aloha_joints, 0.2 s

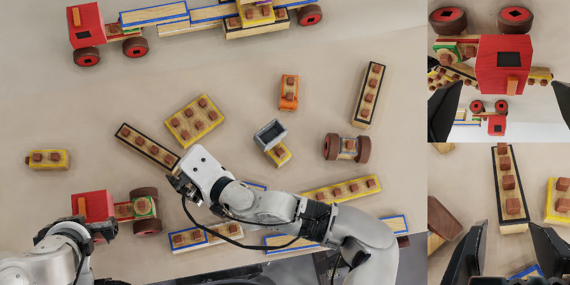R joints -55 -36 60 -9 71 28 -24, 319 54 42, 54 63 -56, 73 -68 -5, 39. L joints -120 111 -101 -37 20 -48 -60, 216 200 142, 39 -2 -92, -2 100 -3, 80. Camera 70 17 929, 31 -3 -95, -10 -100 0
[-2.098, 1.932, -1.769, -0.637, 0.350, -0.833, -1.040, 0.99, -0.962, -0.628, 1.056, -0.153, 1.233, 0.482, -0.427, 0.48]

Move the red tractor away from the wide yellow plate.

[-2.098, 1.932, -1.769, -0.637, 0.350, -0.833, -1.040, 0.99, -0.851, -0.525, 0.817, -0.197, 1.050, 0.691, -0.354, 0.47]
